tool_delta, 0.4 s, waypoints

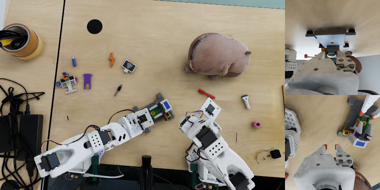R 124 583 -13, -4 99 13, -71 -12 70, 19. L 10 623 7, 74 58 33, -41 0 91, 21. Camera 669, 0 99 12, 100 0 0

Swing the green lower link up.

R500500500500500500499 L489509506499501500489
